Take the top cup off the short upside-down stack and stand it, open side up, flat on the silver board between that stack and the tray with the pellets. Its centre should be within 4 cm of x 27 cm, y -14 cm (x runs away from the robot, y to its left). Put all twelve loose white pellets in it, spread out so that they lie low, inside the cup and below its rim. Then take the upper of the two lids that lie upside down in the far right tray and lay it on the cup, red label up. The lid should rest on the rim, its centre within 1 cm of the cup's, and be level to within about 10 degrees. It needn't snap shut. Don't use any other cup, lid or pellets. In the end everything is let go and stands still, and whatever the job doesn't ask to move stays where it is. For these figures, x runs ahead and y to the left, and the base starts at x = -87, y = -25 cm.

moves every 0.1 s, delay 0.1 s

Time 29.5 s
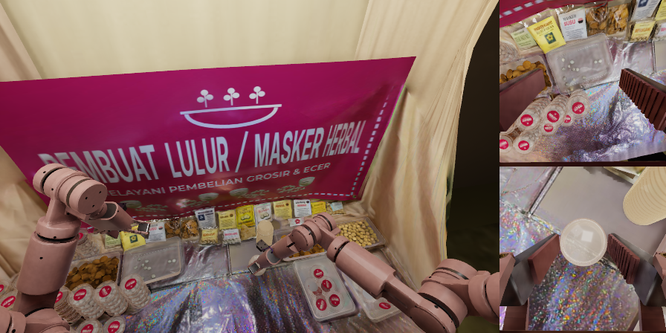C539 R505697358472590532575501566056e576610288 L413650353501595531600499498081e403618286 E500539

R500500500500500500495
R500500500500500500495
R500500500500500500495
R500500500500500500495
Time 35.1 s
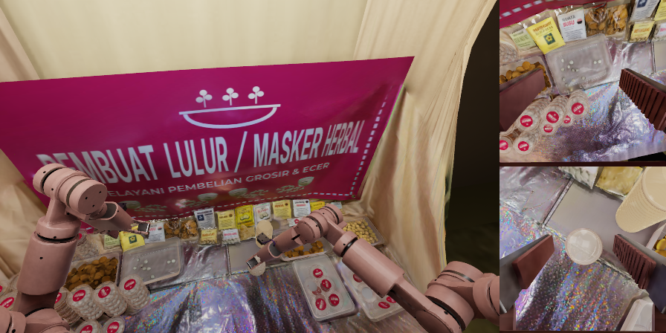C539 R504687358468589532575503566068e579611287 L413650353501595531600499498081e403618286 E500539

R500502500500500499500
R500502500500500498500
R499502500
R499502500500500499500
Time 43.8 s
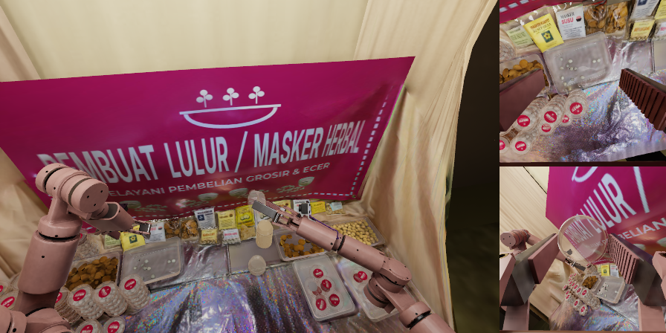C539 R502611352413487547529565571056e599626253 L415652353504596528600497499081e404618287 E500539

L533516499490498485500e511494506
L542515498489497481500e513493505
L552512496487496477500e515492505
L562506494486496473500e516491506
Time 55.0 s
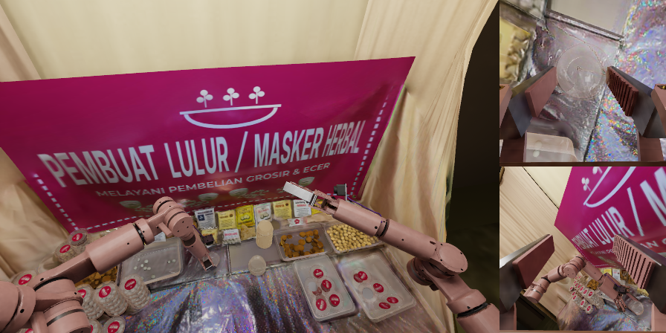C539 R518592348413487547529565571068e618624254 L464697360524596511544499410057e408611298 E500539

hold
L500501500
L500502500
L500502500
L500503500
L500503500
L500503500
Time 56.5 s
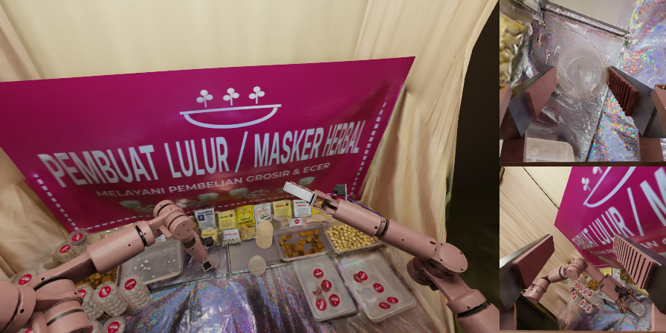C539 R518592348413487547529565571068e618624254 L463700360524597511545499411057e408611298 E500539

L500500500
L500500500
hold
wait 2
L500500500500500500514
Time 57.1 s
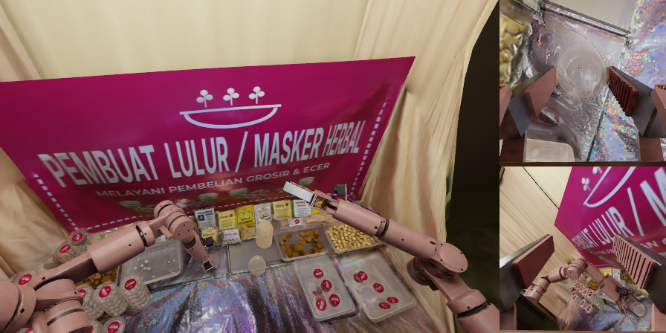C539 R518592348413487547529565571068e618624254 L463701360524597511545499410057e408611298 E500539

L500500500500500500512
L500500500500500500509
hold
hold
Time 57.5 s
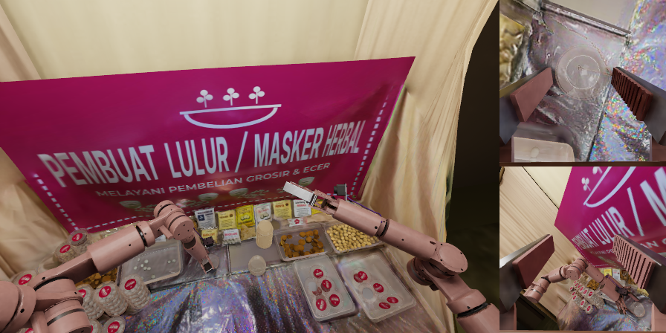C539 R518592348413487547529565571068e618624254 L463701360524597511545499410068e408611298 E500539

hold
L500477500
L500453500
L501468502
L501492501
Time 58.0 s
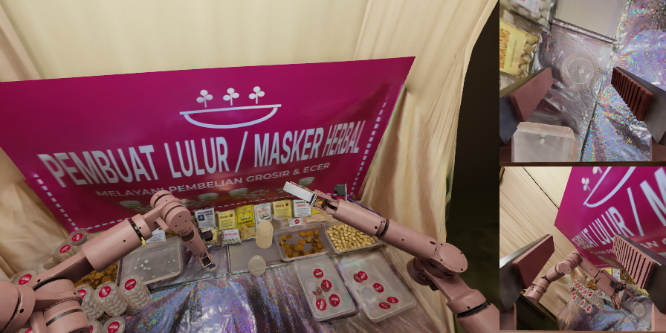C539 R518592348413487547529565571068e618624254 L464690360524597511544499410068e407611298 E500539

hold
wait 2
L487486497499492501495
L475471494497484502495
L472466494497482502495
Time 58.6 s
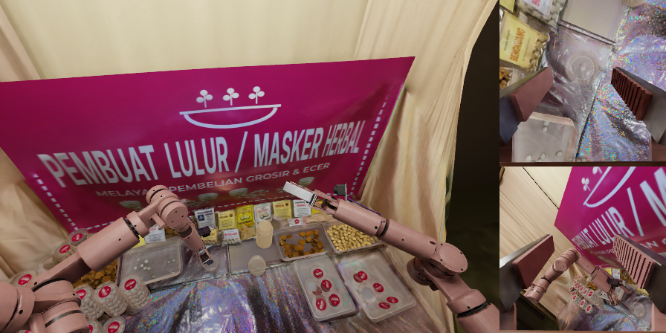C539 R518592348413487547529565571068e618624254 L460685359522597511551498414066e407612297 E500539

L472466494498481502490
L472466494498481502490
L473466493497482502490
L486481497499490501490
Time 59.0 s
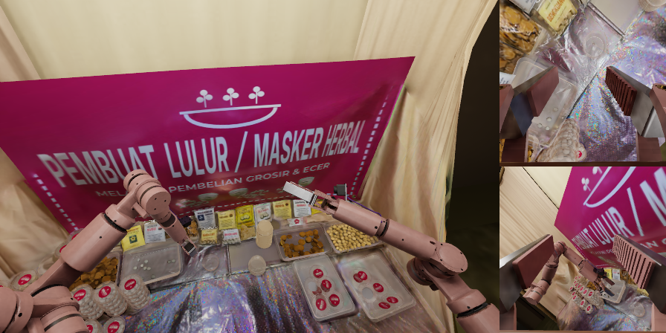C539 R518592348413487547529565571068e618624254 L447670356514598512574498432055e406613295 E500539

L498495501501498500490
L500500500500500500490
L500500500500500500490
L500500500500500500490
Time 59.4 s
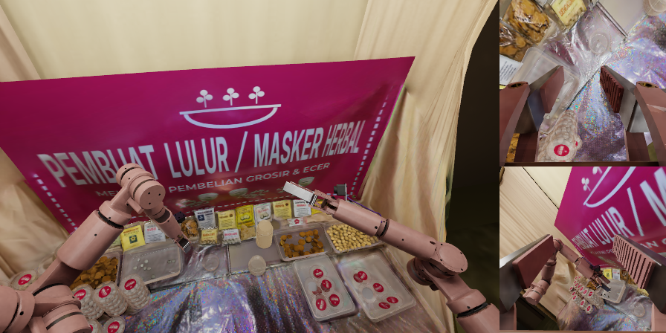C539 R518592348413487547529565571068e618624254 L445667356513598513577498436042e407613295 E500539

L500500500500500500490
L500500500500500500490
L500500500500500500490
L500500500500500500493
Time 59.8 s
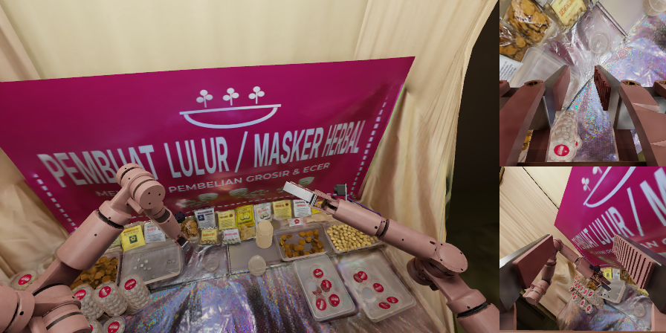C539 R518592348413487547529565571068e618624254 L445667356513598513577498436028e407613295 E500539

hold
hold
hold
L496503500499497500500e498501499
L485513499497489500500e494503497
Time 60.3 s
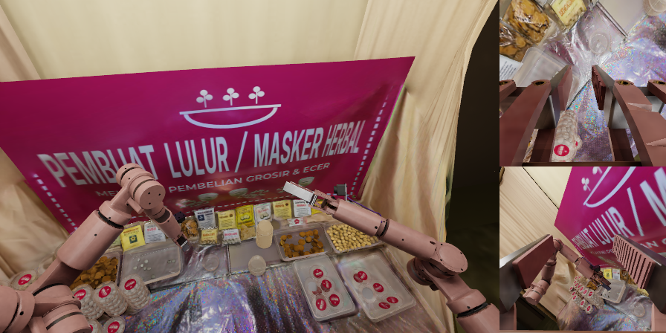C539 R518592348413487547529565571068e618624254 L445667356513598513578498437023e406613295 E500539

L472526497495478500500e488507493
L459536493493470501500e483509489
L450542489491465502500e481509487
L446543487492463502500e480509486
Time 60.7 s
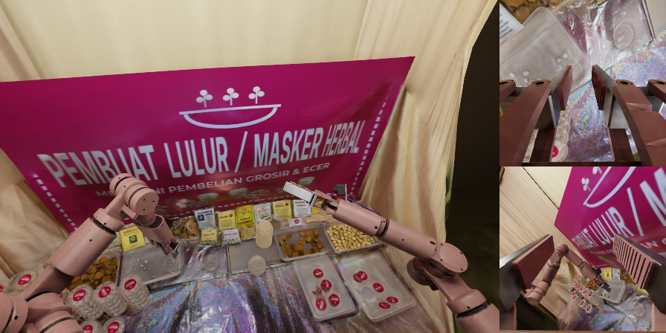C539 R518592348413487547529565571068e618624254 L432679354509599508595494469023e401616292 E500539

L446541484493464503500e480509485
L450536482494468504500e482507487
L461527485496476503500e486505490
L476516491497486502500e492503494
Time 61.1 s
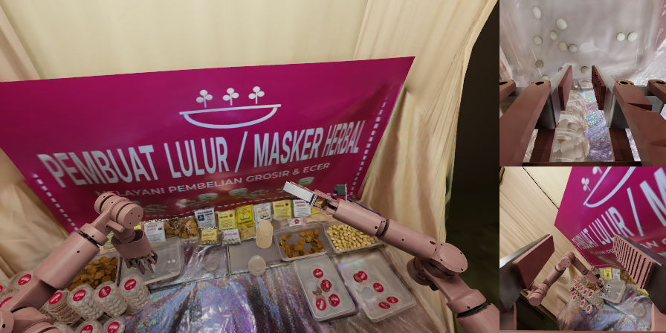C539 R518592348413487547529565571068e618624254 L411695349502600501598498520023e394619286 E500539

L490506496499494501500e497501498
L498501499
hold
hold
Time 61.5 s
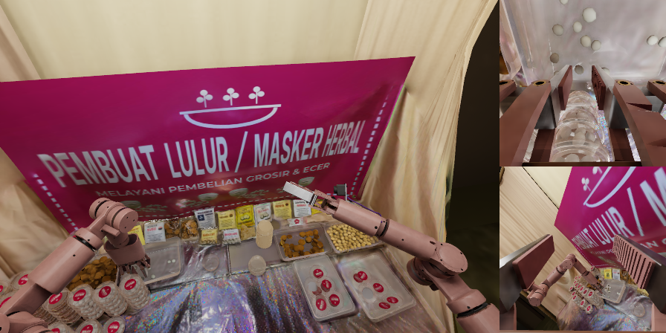C539 R518592348413487547529565571068e618624254 L407698347500600500596500528023e392619285 E500539

hold
L500501500
L500502500
L500502500
L499503501
L499503501
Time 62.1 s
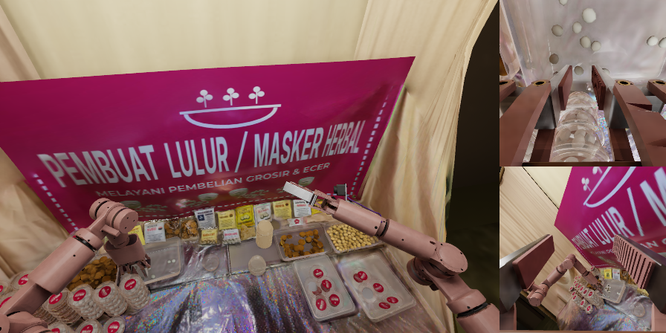C539 R518592348413487547529565571068e618624254 L407698347500600500596500528023e392619285 E500539

L499502500
L500503500
L500503501
hold
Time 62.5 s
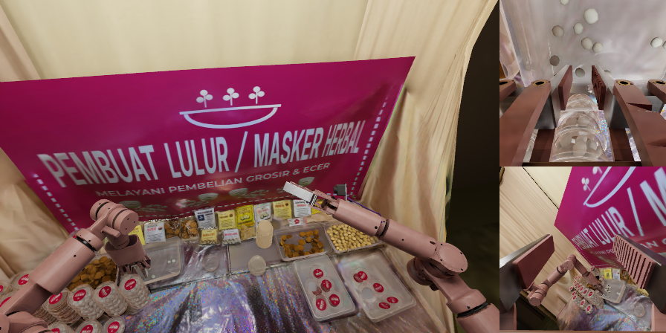C539 R518592348413487547529565571068e618624254 L406699347500600500596500529023e392619285 E500539

L499501500
L499502500
L500503500
L500503500
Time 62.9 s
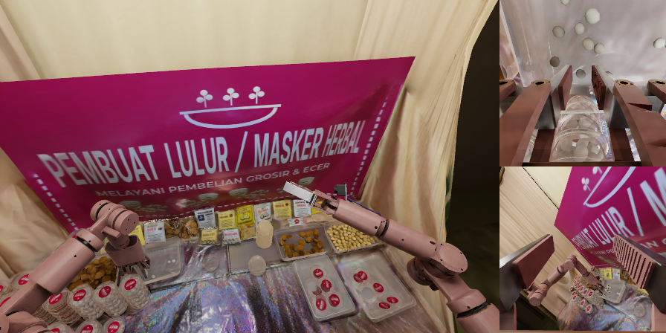C539 R518592348413487547529565571068e618624254 L406700348500600500596500529023e392619285 E500539

L500503500
L500503500
L500503500
L500503500
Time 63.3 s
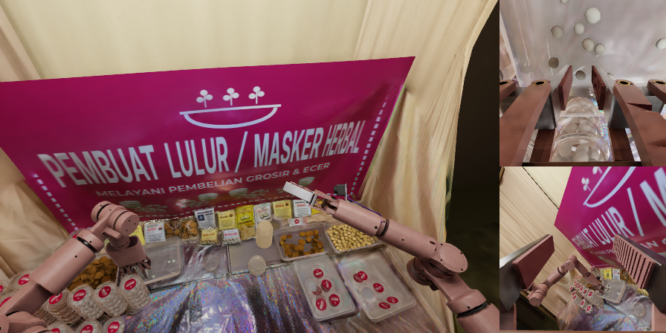C539 R518592348413487547529565571068e618624254 L406701348500600500596500529023e392619285 E500539

hold
L500502500
L499502500
L499502500
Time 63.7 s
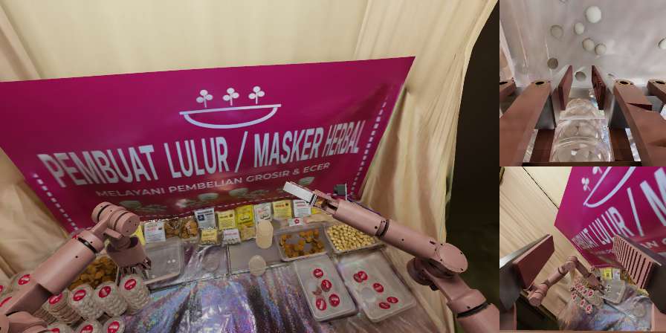C539 R518592348413487547529565571068e618624254 L406702348500600500596500529023e392619285 E500539

L500502500
L500502500
L500503500
L500503500
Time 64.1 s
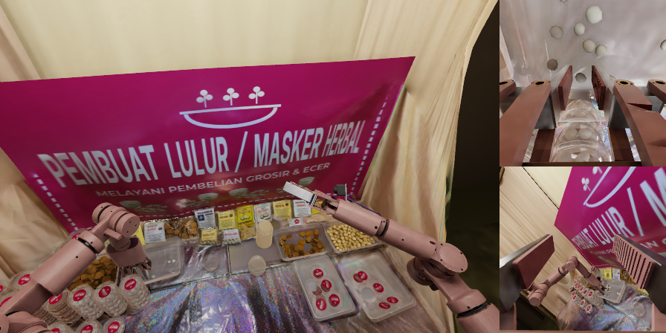C539 R518592348413487547529565571068e618624254 L406703348500600500596500529023e392619285 E500539

L500500500
hold
hold
hold
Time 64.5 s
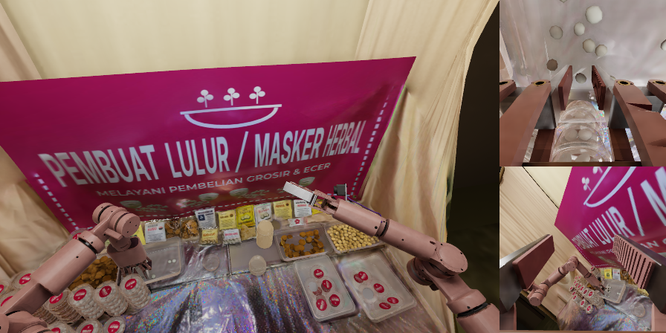C539 R518592348413487547529565571068e618624254 L406703348500600500596500529023e392619285 E500539

L500499500
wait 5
L500500500500500500495
L500500500500500500495
L500500500500500500490
L500500500500500500490
L500500500500500500491
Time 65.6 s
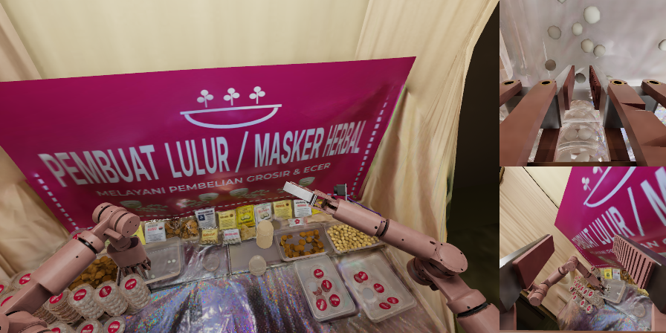C539 R518592348413487547529565571068e618624254 L406703348500600500596499529015e392619285 E500539

L500500500500500500494
hold
hold
hold
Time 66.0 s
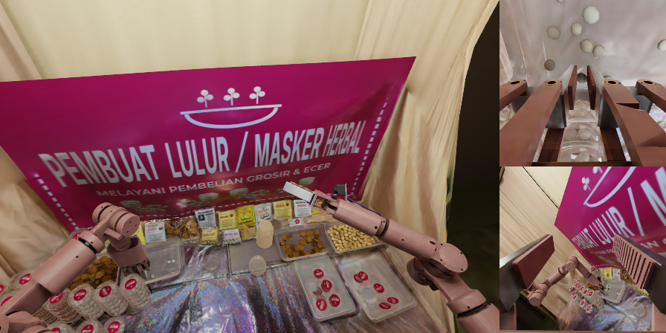C539 R518592348413487547529565571068e618624254 L406703348500600500596499529012e392619285 E500539

L504479501500500500505
L508458502
L521455507
L533461510
L538462511
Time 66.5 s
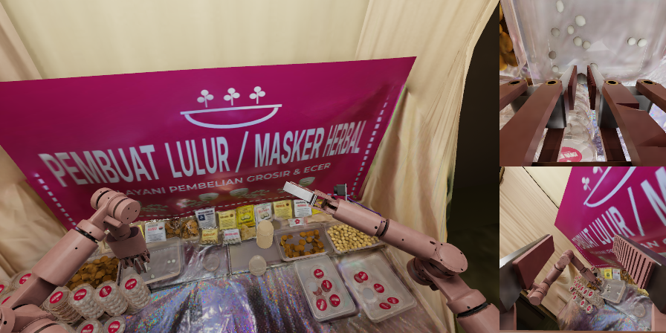C539 R518592348413487547529565571068e618624254 L411688348500600499596501529012e396618288 E500539

L537462511
L522478508
L507494504
hold
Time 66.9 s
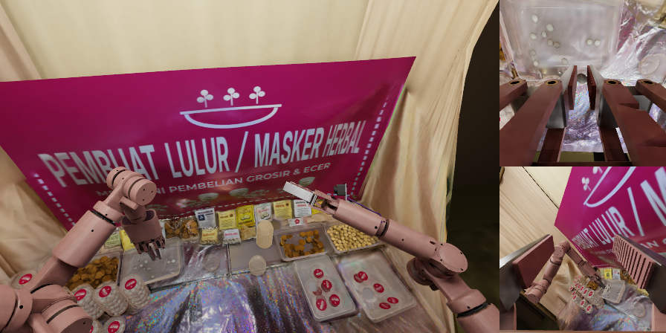C539 R518592348413487547529565571068e618624254 L424677352501600500596499528012e404613295 E500539

hold
hold
L505502502e502500500
L517510507503502500500e507499499
L533518513505505499500e512499498
